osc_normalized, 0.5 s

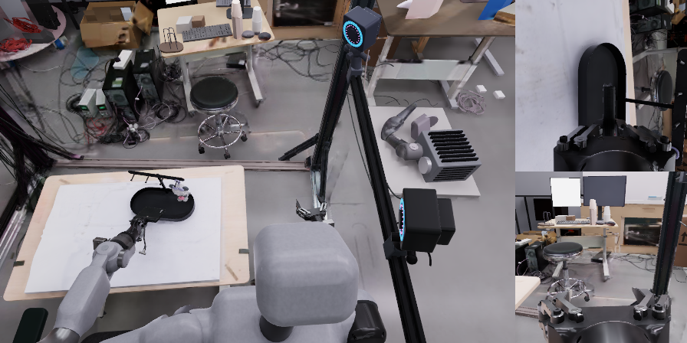R 535 -208 136, 95 15 -27, 16 -99 2, 88. L 479 464 133, 76 -12 -64, 63 -10 77, 15. Camera -107 46 1307, 56 -4 -83, -7 -100 0

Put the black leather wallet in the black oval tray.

[0.000, 0.000, 0.000, 0.000, 0.000, 0.000, -1.00, 0.384, 0.072, 0.007, 0.017, 0.134, -0.018, 1.00]
